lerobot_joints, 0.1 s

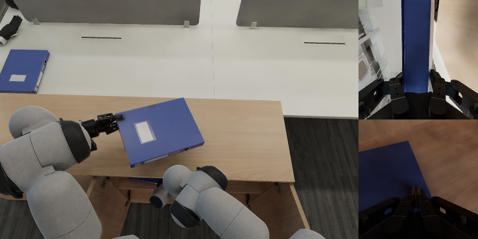R joints 49 93 -4 -75 -92 143 119, 442 64 59, 62 -28 -74, -43 -90 -1, 1. L joints 21 37 14 -119 -82 78 -158, 524 298 571, 35 -94 0, 0 0 -100, 40. Camera 51 40 1504, 46 2 -89, 3 -100 0
{"right_j1.pos": 48.8, "right_j2.pos": 93.0, "right_j3.pos": -3.7, "right_j4.pos": -75.1, "right_j5.pos": -92.4, "right_j6.pos": 143.1, "right_j7.pos": 118.7, "right_grip.pos": 2, "left_j1.pos": 21.1, "left_j2.pos": 36.9, "left_j3.pos": 13.7, "left_j4.pos": -119.3, "left_j5.pos": -82.4, "left_j6.pos": 77.7, "left_j7.pos": -158.0, "left_grip.pos": 47}

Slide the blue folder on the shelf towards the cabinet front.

{"right_j1.pos": 50.0, "right_j2.pos": 93.2, "right_j3.pos": -3.6, "right_j4.pos": -77.8, "right_j5.pos": -93.8, "right_j6.pos": 143.7, "right_j7.pos": 121.6, "right_grip.pos": 0, "left_j1.pos": 21.1, "left_j2.pos": 36.9, "left_j3.pos": 13.7, "left_j4.pos": -119.3, "left_j5.pos": -82.4, "left_j6.pos": 77.7, "left_j7.pos": -158.0, "left_grip.pos": 0}
